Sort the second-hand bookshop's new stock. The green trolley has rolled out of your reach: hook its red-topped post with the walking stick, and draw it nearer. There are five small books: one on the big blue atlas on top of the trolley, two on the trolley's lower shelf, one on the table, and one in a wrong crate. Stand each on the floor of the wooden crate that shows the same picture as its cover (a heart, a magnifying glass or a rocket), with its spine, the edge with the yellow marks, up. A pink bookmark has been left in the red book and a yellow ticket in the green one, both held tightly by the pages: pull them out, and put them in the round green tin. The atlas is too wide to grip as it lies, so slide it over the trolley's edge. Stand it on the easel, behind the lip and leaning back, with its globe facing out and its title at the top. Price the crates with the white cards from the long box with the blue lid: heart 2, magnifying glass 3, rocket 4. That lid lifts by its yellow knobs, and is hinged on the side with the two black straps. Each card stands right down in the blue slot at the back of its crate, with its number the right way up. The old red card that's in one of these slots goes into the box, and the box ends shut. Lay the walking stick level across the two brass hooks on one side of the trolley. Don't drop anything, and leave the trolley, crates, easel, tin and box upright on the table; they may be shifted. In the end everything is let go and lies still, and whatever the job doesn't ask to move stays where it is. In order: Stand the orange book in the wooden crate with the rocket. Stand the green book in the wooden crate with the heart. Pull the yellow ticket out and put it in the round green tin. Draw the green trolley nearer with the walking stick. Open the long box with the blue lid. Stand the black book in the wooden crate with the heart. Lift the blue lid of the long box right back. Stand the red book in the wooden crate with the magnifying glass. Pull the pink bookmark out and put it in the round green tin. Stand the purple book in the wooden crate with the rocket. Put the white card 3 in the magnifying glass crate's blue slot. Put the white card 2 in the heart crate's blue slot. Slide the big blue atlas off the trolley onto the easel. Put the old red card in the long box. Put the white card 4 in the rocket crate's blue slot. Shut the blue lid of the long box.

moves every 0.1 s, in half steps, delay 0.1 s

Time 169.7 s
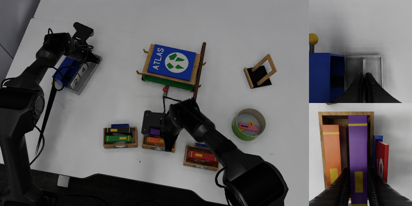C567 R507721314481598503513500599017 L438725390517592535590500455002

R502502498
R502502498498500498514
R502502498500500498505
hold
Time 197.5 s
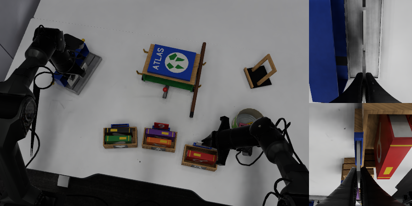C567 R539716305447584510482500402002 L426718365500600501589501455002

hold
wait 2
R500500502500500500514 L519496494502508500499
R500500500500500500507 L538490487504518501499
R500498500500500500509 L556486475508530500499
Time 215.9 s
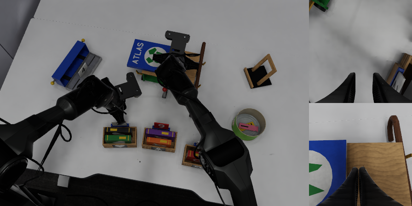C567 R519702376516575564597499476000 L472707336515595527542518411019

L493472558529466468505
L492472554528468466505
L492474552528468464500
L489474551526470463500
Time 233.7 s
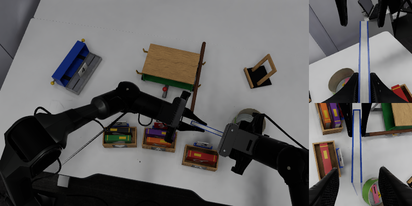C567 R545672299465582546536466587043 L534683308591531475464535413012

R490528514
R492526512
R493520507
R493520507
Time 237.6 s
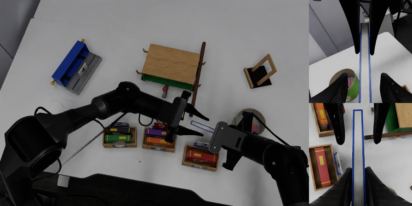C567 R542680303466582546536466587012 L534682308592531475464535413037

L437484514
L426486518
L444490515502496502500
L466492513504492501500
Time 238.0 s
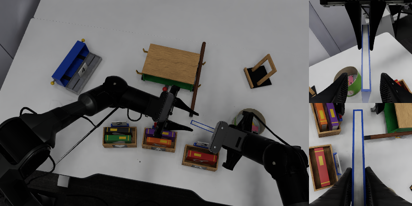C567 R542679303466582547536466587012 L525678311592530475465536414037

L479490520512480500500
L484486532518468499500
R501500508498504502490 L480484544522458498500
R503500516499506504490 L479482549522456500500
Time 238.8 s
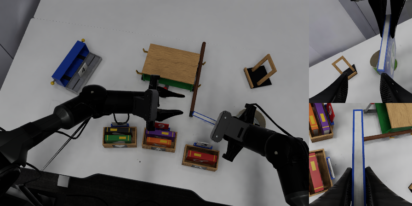C567 R544678310465580548544469584012 L517671321595530512493555417037

R532496585496530521490 L467506539510466508500
R534498583496530523490 L466508537508468511500
R538502580496530521490 L464510535506468511500
R540504580496530521490 L462512534504468511500
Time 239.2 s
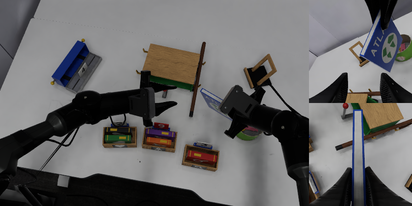C567 R549677323464577552560476577012 L512670327590532531505561421037

R543506577498530521490 L459516532503468514500
R547508577498530521490 L457518531503470516500
R551510574498528521490 L457520529501470516500
R551510574498528521490 L454522527499470516500
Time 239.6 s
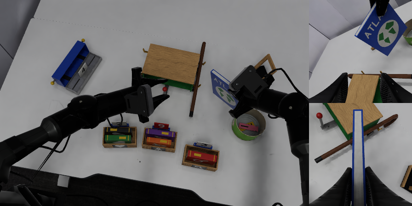C567 R555678336464574556573484567012 L507670332581536546514564425037

R554514569498528521490 L454526525497472519500
R557516567500528520490 L453530521495472519500
R561518564500528520490 L452532517494474522500
R562518561500528520490 L454532515494476522500
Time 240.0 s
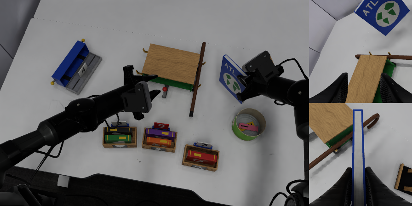C567 R564680347465571561583493556012 L500672336570542557519566428037

R564518559500528520490 L453532511492476522500
R564520557500528520490 L455534509490478522500
R567522554499528518490 L456536504486480525500
R569524552499526518490 L460534502486482523500
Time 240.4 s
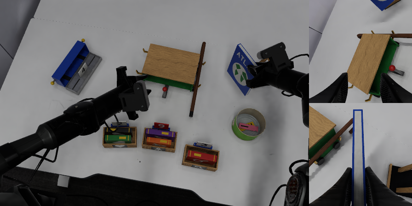C567 R572683356467568565589501545012 L494676338559550564521567429037

R570526548499526518490 L463528499486482523500
R572526545502526520490 L467526498486484521500
R573526543502526520490 L466534490480484526500
R575528543502526520490 L464546484473484531500
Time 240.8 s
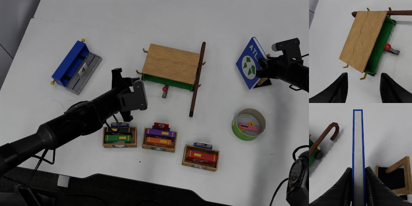C567 R583687364470566569594510532012 L488680338546561565520564426037

R552518527501520514490 L471556475466486535500
R527510513501512508490 L478562468462490536500
R509502504501504504490 L490562459460496534500
R502498502 L499560453457500532500
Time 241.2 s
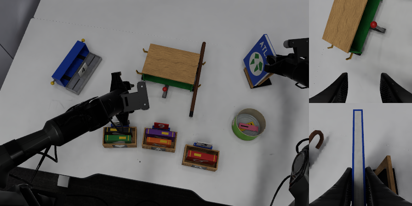C567 R592691369473563573596517521012 L483687335528578555515553417037

L513556451455506529500
L523554449454510527500
L537554450453516523500
L550554450455520519500
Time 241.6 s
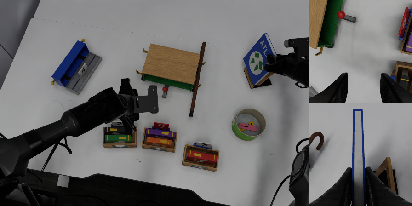C567 R592691369473563573596518521012 L486694328517592535507534406037

L555552459458520514500
L553548466465518511500
L544542473471516508500
L534534477477514506500
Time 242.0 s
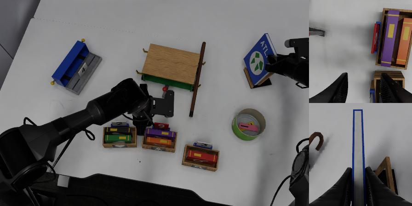C567 R592691369473563573596518521012 L495701323514598514496514401037

L527528483480512504500
L522524486484508503500
L518522488488508502500
L513522492491506504500
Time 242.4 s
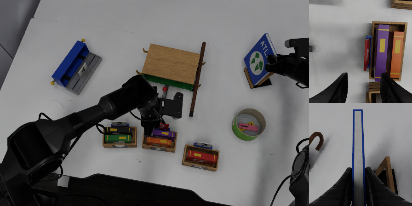C567 R592691369473563573596518521012 L500704321515599505491507401037

L511520492491506504500
L511520492491506504500
L512520490489506504500
L508518490491504504500
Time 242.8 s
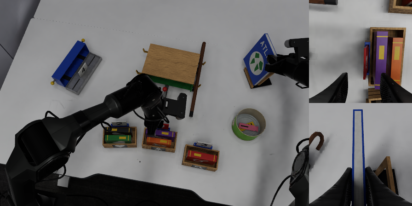C567 R592691369472563573596518521012 L503706321516599502488504401037

L502514491493502503500
L499512492495502505500
L497510493495502505500
L497510493495502505500
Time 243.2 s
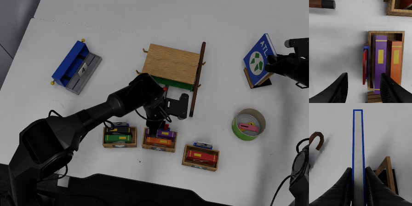C567 R592691369472563573596518521012 L504707321516599500487502401037

L495510493495502505500
L497508494
L499504496
hold
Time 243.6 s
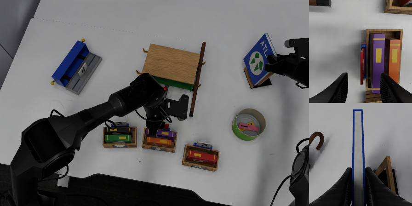C567 R592691369472563573596518521012 L504708320514599498486500401037

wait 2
R507504503 L500506500
R513510504498498502490 L502510500
R523516504497498505490 L504520501502498498500
R529522505497498507490 L504528501
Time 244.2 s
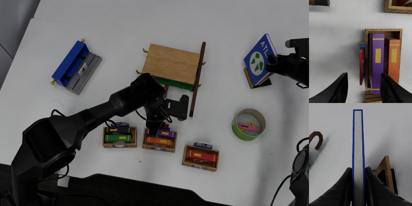C567 R593691370472563573596519521012 L504709320513599497486499401037

R531522504499498506490 L506538499
R527520505499496506490 L506542499
R517512503 L506538499
R509504502 L504532499
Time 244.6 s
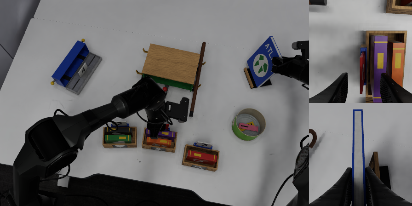C567 R599696370469563572595523521012 L504714320514599497486499401037

R500508502 L502520500
R500514502 L500514500
R502524502500498502490 L500508498
R504530501 L500508498
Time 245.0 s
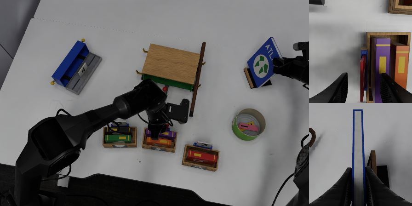C567 R599698371468562571595524522012 L505716320514599498486500401037

R506530501497500507490 L498508498
R508524500498500509490 L498508498
R508514500498500509490 L500506498500500500463
R508504500500500508490 L500502500500500500463
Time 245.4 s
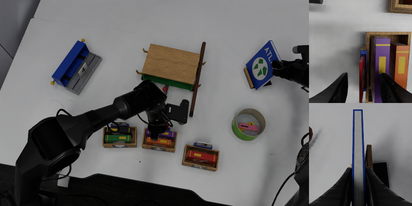C567 R601702371466562571594527522012 L505717320514599498486499401030

R504500501 L500500500500500500479
hold
hold
hold
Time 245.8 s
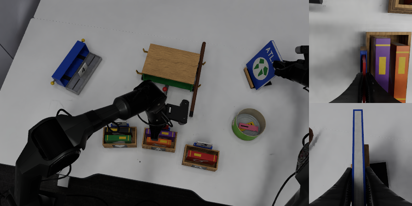C567 R602702371464561571593529522012 L505717320514599498486500401002

R498500500498500502514 L500494500
R498500500498500500512 L500490500
R498500500498500500509 L500480500
R498504498 L498472498
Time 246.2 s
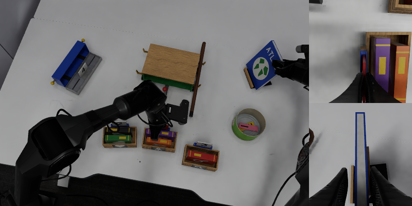C567 R602702371464561571593530521023 L505717320514599498486500401002

R497506496 L500466500
R497506496 L500466500
R500506498 L500464502
R500506498 L500464502
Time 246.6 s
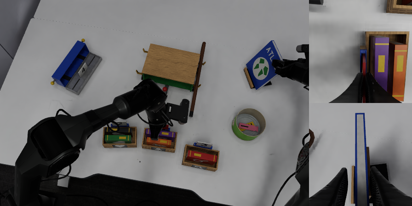C567 R602702371464561571593530521023 L505715320513599497486499401002

R498506498 L500462502
L500462502
L500468502
L502474502
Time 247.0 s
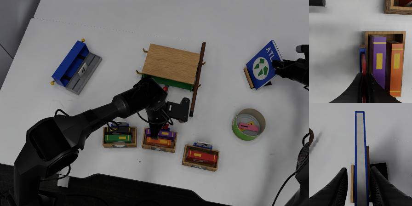C567 R602702371464561571593530521023 L505712320513599497486499401002

L502478502
L502478502
L501478504
L501480504
L501482504
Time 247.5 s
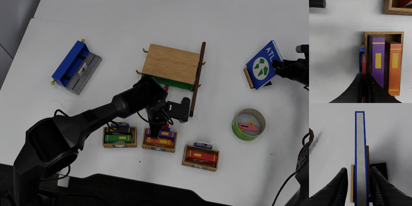C567 R602702371464561570593530521023 L505711319514599497486499401002

L500490502
L498496502
hold
hold
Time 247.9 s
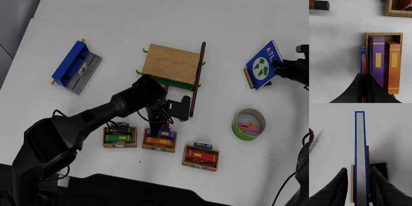C567 R602702371464561570593530521023 L505709320514599497486499401002

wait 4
R506488489 L485504519504490501499
R512476479 L472508536507482503499
R514466469 L455514553509472504499
R520456464 L441520566511466506498
R515464473 L458518549509474504499
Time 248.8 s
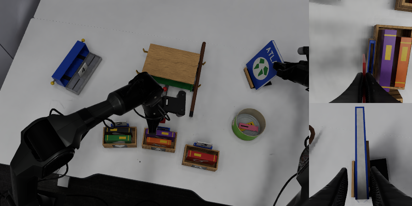C567 R602701369464562570593531521023 L502709323513599500493501400002

R510468478 L456518547511474502499
R506470477 L450516550511472502499
R501464471502496498500 L442518558513468504499
R496456466501496496500 L435518563515466503499
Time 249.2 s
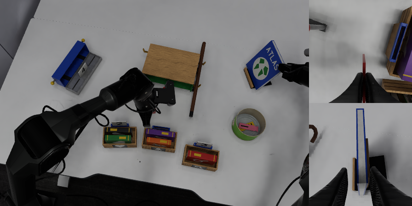C567 R604697365464562570593531521023 L493711332509599509511508401002

R490444455501494496500 L430518562515466503498
R484436446501494494500 L430518558515466503499
R486438446501494494500 L429516556515466503499
R487446452501496496500 L426516553514466501498
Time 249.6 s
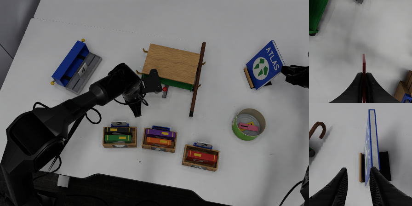C567 R602689358464563569593528523023 L482713342504598518529516406002

R491462463 L426514549514466501499
R493472473 L423514547514468501499
R497482484 L423514545514468501499
R500488490 L423512543514468499499
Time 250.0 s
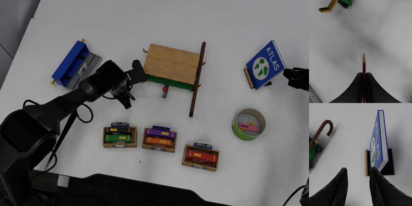C567 R600684353464563569593527524023 L470715350498597526546524415002

R501490494 L422512539516468499499
R501490494 L420512538516468499499
R501490496 L419512534516470499499
R501490496 L418512532516470497499
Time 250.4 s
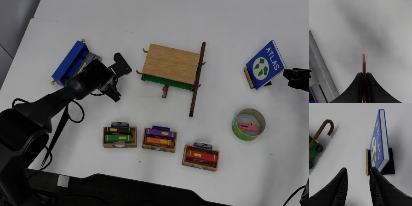C567 R600684352464563569593527524023 L458716356493595532560530425002

R501490496 L418512528516470497498
R502494498 L419512523516470497499
L444510515510480498498
L451508511509484496498
